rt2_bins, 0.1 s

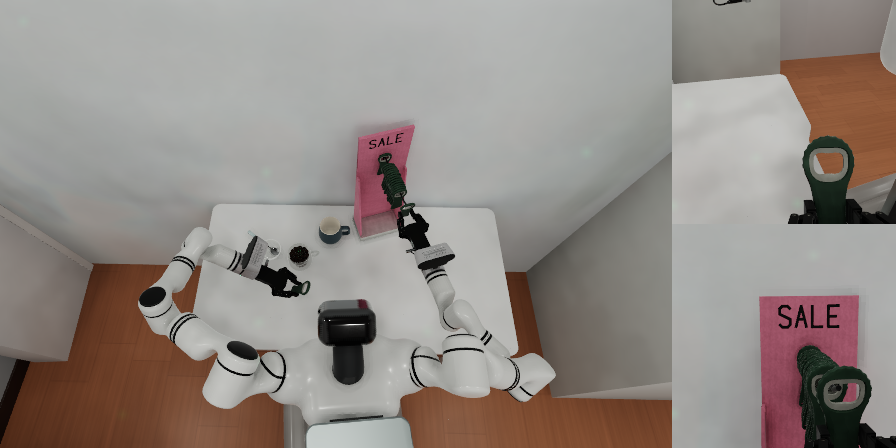R 438 -195 387, 96 24 -11, 24 -97 1, 29. L 269 146 253, -22 -77 -60, -96 26 1, 29. Camera -107 21 1411, 46 0 -89, -3 -100 -1

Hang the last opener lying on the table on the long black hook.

0 134 130 126 128 128 128 255 125 109 140 115 134 125 255
